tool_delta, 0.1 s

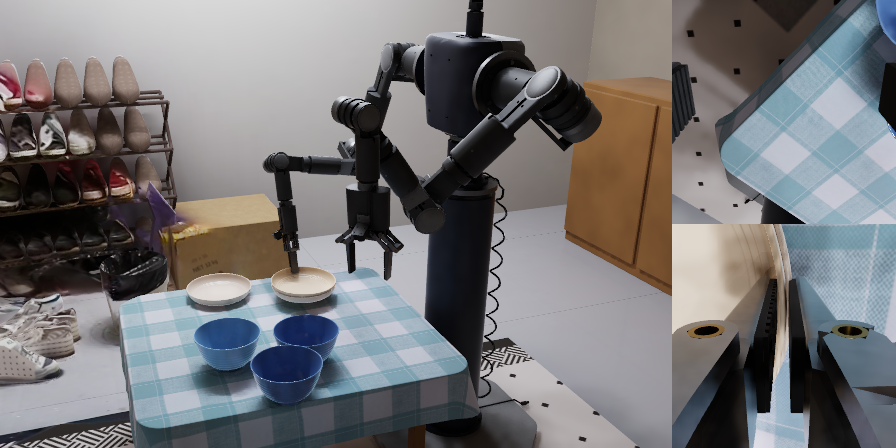R -130 887 2034, 13 93 -34, -32 36 88, 5. L 70 613 1368, 3 100 2, -88 2 47, 74. Camera 944, 0 34 94, 100 0 0

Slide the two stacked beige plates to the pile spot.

R497457515501501499495 L500500500
